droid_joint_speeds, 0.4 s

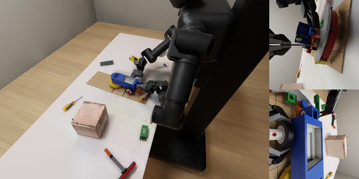R joints -16 -35 57 -72 -17 -14 40, 314 -46 37, 7 87 -48, 99 -10 -5, 72. L joints -7 46 -87 -113 -147 24 -65, 241 63 135, 90 -19 -40, 12 98 -18, 3. Camera 57 743 851, 21 -65 -73, -95 -31 0

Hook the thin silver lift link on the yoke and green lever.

[0.00, 0.00, 0.00, 0.00, 0.00, 0.00, 0.00, 0.71, 0.00, 0.00, -0.01, 0.01, -0.05, 0.00, -0.01, 1.00]
